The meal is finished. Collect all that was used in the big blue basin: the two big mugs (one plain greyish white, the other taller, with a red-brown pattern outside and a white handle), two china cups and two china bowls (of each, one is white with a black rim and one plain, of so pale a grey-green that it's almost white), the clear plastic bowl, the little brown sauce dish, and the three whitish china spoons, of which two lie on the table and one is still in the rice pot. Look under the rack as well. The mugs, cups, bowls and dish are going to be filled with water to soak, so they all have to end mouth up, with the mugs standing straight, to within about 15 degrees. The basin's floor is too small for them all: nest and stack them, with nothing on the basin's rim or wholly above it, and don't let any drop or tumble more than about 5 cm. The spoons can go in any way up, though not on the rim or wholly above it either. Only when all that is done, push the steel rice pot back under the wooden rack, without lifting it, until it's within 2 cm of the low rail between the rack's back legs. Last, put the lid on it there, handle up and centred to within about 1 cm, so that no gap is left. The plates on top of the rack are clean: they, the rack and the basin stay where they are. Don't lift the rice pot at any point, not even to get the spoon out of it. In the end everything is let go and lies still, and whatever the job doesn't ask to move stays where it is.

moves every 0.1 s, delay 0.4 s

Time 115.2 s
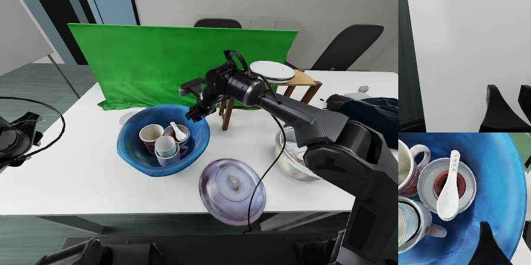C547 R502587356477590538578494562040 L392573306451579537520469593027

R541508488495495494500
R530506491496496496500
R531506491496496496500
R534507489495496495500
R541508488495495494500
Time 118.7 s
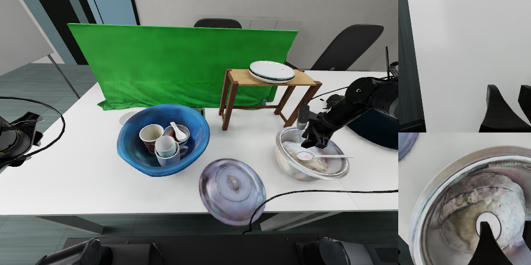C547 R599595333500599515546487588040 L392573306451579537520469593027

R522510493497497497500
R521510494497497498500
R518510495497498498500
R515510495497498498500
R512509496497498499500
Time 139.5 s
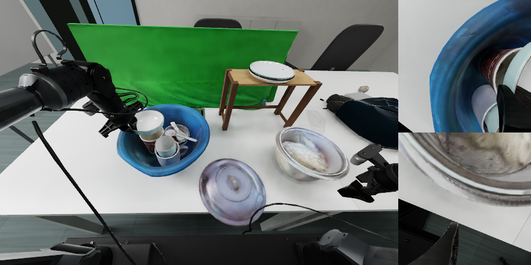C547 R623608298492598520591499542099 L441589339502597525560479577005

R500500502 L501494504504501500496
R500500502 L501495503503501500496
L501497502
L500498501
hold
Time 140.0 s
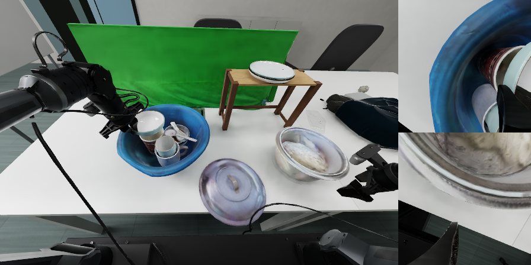C547 R623608298492598519590499543099 L441588339502596527561477576005

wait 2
L499508499
L497516498499500501496
L497522498
L498523498
L499519500
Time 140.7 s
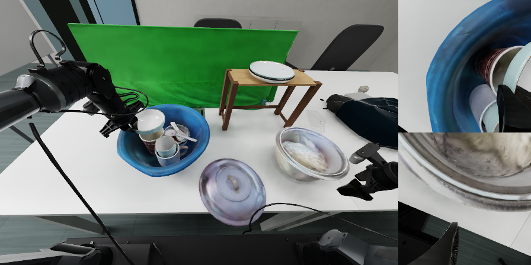C547 R624608299492598519590499543099 L442588340502596528561476576005

L499515500
L499510500
L499508500
L499507500498499500514
L499507500498499500511
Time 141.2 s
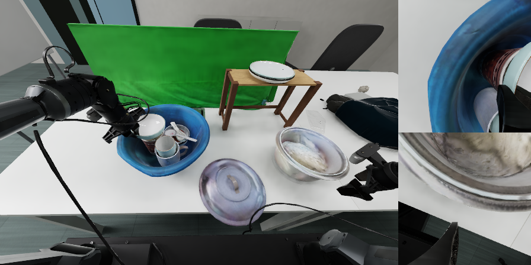C547 R624608299492598519590499543099 L441594339502596529562476575005

L499507499498499500508
L499507498
L499507497497499500500
L499507497497499500500
L498497495497500501500
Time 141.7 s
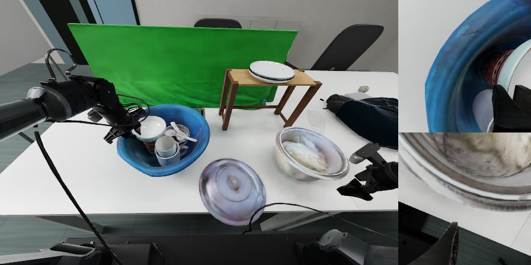C547 R624608299492598519590499543099 L441594340502595531562475575015

L497487494
L489475488499498500500
L482464484503495500500
L473465479507491500500
L470469477509489500500
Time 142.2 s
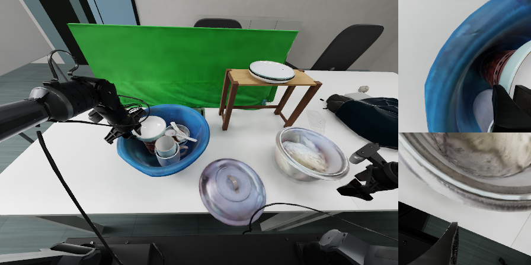C547 R624608299491598519590499543099 L441595340502596529561476575015

L471478478508489501500
L469484476508488501500
L467486474509487501500
L472488478509489501500
L472488480510488501500
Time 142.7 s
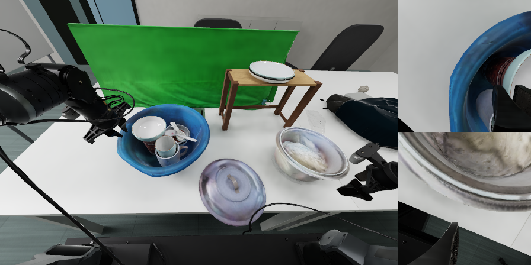C547 R624608299491598519590499543099 L432584332498594535552471580015

L474489482509489501500
L476489483509489501500
L482491488507492501500
L486492490506494501500
L488493491506495501500
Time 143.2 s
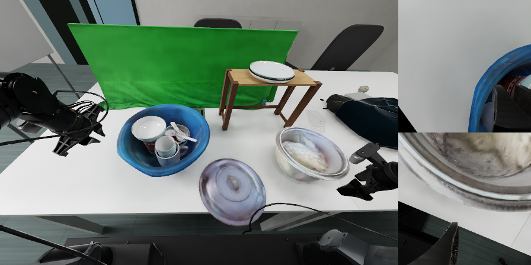C547 R624608299491598519590499543099 L421580324491590542540464584015

L489493492505495501500
L491494493505496501500
L492494494504497501500
L493494494504497501500
L494494495504497501500
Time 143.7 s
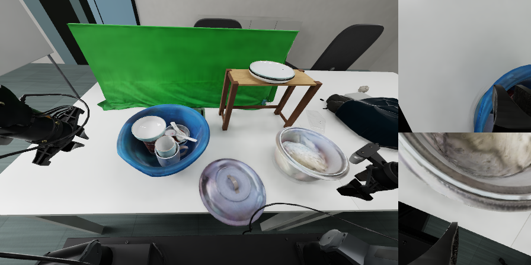C547 R624608299491598519590499543099 L414578318485587547530458586015

L494495495504498501500
L496495496504498500500
L498496498503499500500
L500496500
L502497500
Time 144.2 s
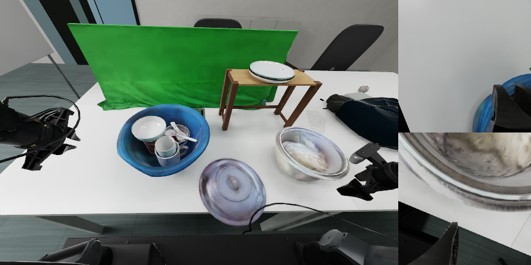C547 R624608299491598519590499543099 L410577316481585549526456586015

L502497500
L502497501
L502497501
L501498500
hold
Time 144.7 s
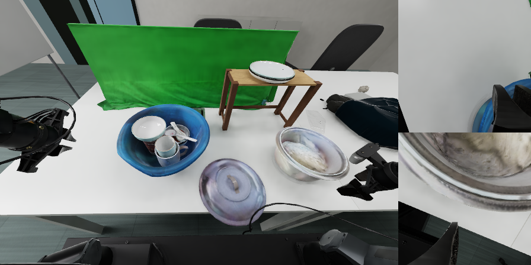C547 R624608299491598519590499543099 L409576315480584550524455586015

hold
hold
hold
R498501504
R495502509
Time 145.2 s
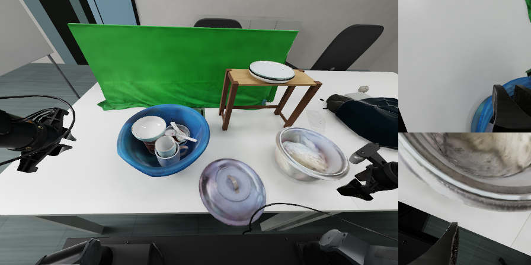C547 R624608299491598519590499543099 L409576315480583552525453585015

R493502514
R493501517
R493500521
R493499524
R491499529
R487499532
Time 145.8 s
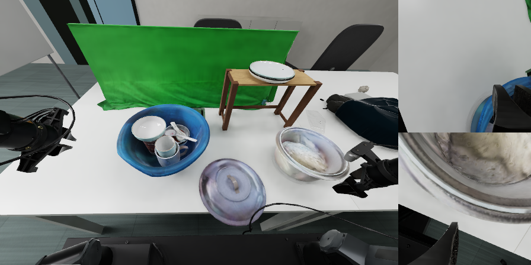C547 R620609302489598518590502544099 L409576315480583552525453585015

R485499536503499500500
R484500538
R483500542
R481499544503501500500
R481497546503501500500
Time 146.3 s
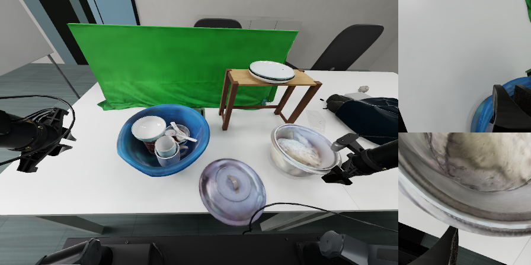C547 R617609310491598517590501543099 L409576315480583552525453585015

R482497546504501500500
R482497547504501500500
R482496546504501499500
R482496547504501499500
R482496547504501499500
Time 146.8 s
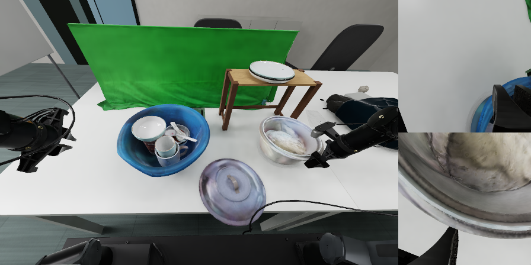C547 R610609324490598515590502544100 L409576315480583552525453585015

R481496546504501500500
R481496545504502500500
R487495533504501500500
R488496529503501500500
R489496527
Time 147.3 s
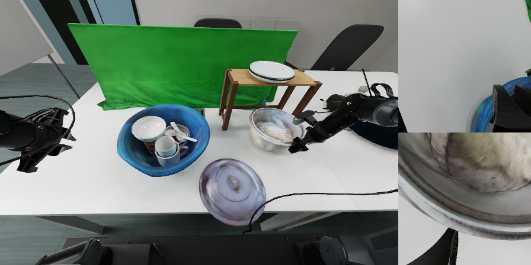C547 R602610342491598516590501544100 L409576315480583552525453585015

R488496528
R490497523503501500500
R492497520504501500500
R493497518504500500500
R493496518503500500500
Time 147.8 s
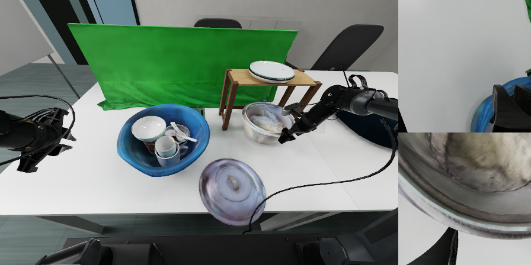C547 R597609353491598516590501544100 L409576315480583552525453585015

R493496517503500500500
R493497516503500500500
R493497515503500500500
R494497515503500500500
R494497514504500500500
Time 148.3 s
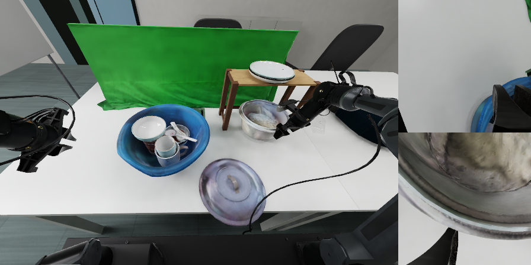C547 R595609358491598516590501544100 L409576315480583552525453585015

R495497512504500500500
R496497509504500500500
R497497509504500500500
R497497508503500500500
R497497508504500500500
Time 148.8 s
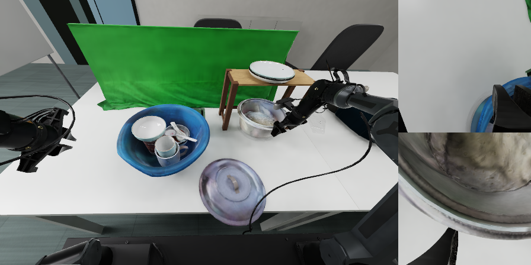C547 R594609361491598516590501543100 L409576315480583552525453585015

R497497508504500500500
R497497507503500500500
R498497506
R499498505
R500498503
R500498502
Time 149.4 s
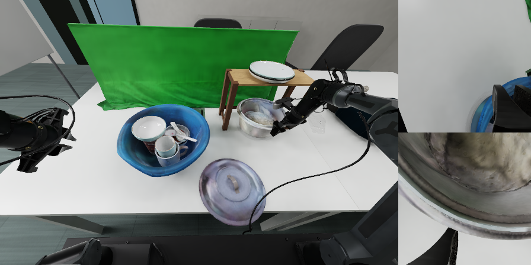C547 R593609361491598516590501543100 L409576315480583552525453585015

R500498502
R500498501
hold
hold
hold
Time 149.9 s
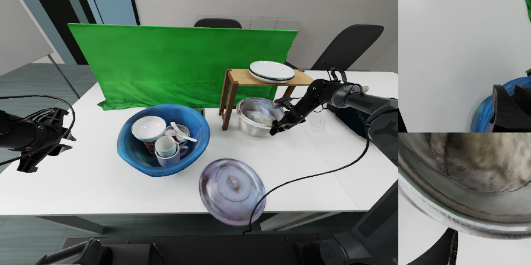C547 R593609363492598518590500543100 L409576315480583552525453585015

R504492494
R508485488
R505478476502500501460
R502475464503500502460
R501486468501500502466
R491499468503501503485
R481507467506501504495
R476509466507501505500
R471509467509500505500
R468510467510500505500
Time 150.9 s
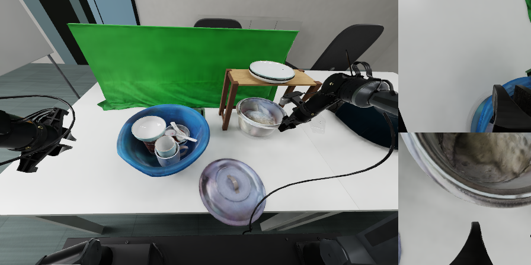C547 R592600356489596527591498542053 L409576315480583552525453585015

R467512466510500505500
R476511474507500504500
R476511474507500504500
R473511472508500504500
R468512467510500505500
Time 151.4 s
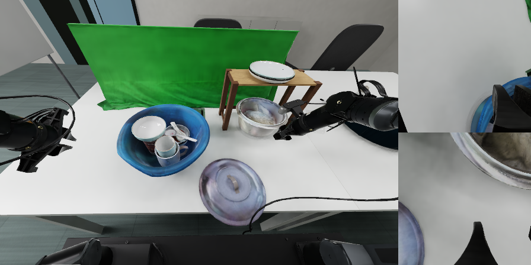C547 R580601344483589543592498540053 L409576315480583552525453585015

R477511474506500504500
R477511474507500504500
R473512472508500504500
R468513467510500505500
R477512473506500503500
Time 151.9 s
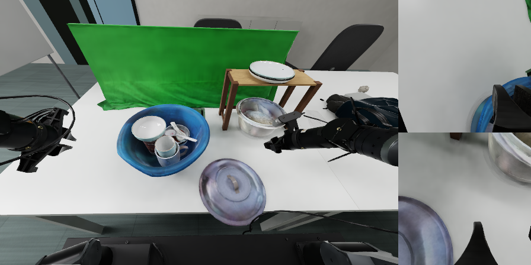C547 R570602336479581555592499538053 L409576315480583552525453585015

R479511473507500503500
R476511471508500504500
R471512467509500505500
R471512466509501506500
R473510466509501505500
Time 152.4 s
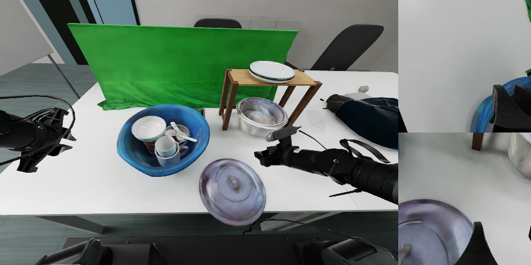C547 R558604328474570567593499537053 L409576315480583552525453585015

R482509473506501503500
R483509474506501503500
R483512474505501502500
R485512475504500502500
R490514480504501500500
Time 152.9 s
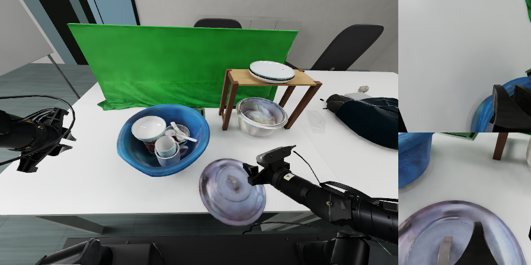C547 R545605316468556577593501538053 L409576315480583552525453585015

R493516483503501499500
R494516486503500498500
R496514488
R498513490501500498500
R500512492
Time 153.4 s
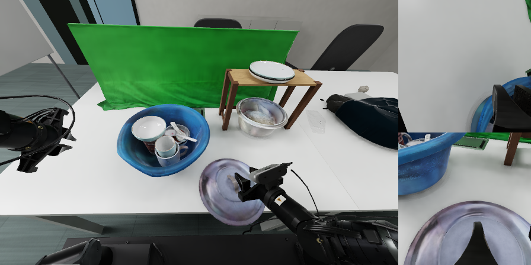C547 R536606308466546582593503537053 L409576315480583552525453585015

R499511493501500498500
R498511493
R498510493501500498500
R499509495
R501507497
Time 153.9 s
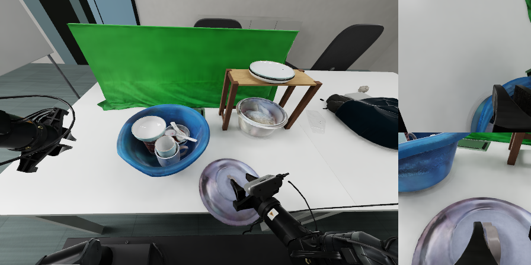C547 R533609304467543584593502536053 L409576315480583552525453585015

R502506498
R502506499499499497500
R502506499499499497500
R502506499499498497500
R502506499499498498500
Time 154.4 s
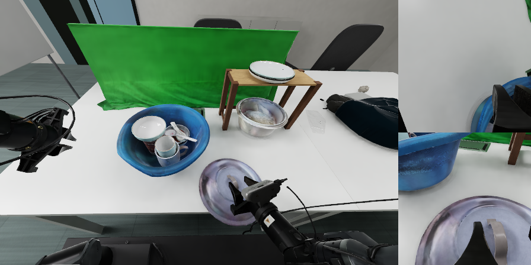C547 R532610302468541585594501535053 L409576315480583552525453585015

R502505499
R502505498
R502503499
R501503499
hold
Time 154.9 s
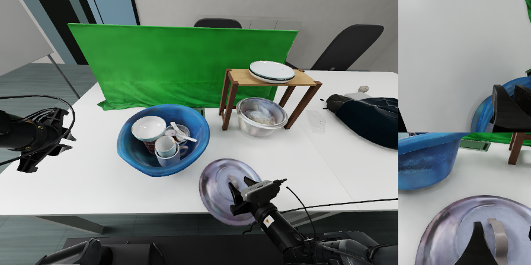C547 R532610302468541585594501535053 L409576315480583552525453585015

hold
hold
hold
R500507503500501500500
R499515506500502500500
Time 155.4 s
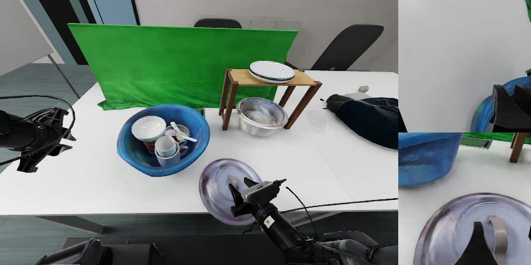C547 R532611302467542585593500536053 L409576315480583552525453585015

R499518507
R498516507
R498509506
R498505505
R498501503503501501500
R499498503503501501500
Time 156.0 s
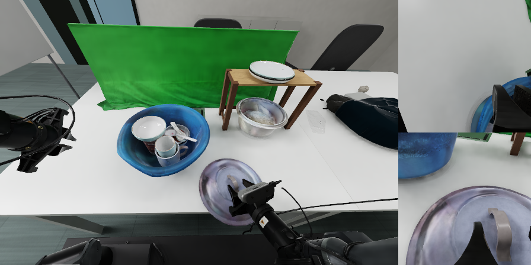C547 R532617303469544584594499535053 L409576315480583552525453585015

R499496502
R499495502
R499495502502500502460
R499495502502500501460
R499496501502500501462
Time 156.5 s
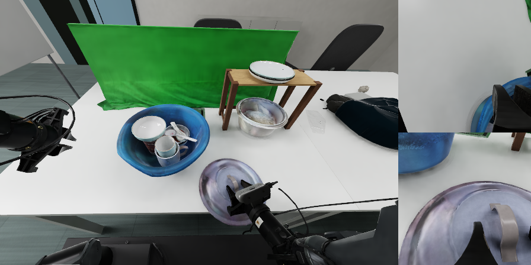C547 R532620304470544584594499535053 L409576315480583552525453585015

R499497501501500501481
R499498501501500501487
R500498501501500500487
R500498500501500500486
R499489500
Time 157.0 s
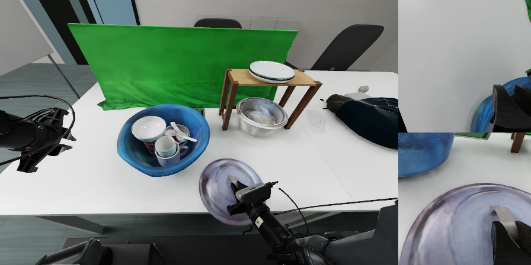C547 R532620304469543585594499534015 L409576315480583552525453585015

R499479501
R507465507501502500490
R514456512501505500490
R525452520501508500490
R532450526500511499490
R535450530500511499490
R534449531501511498490
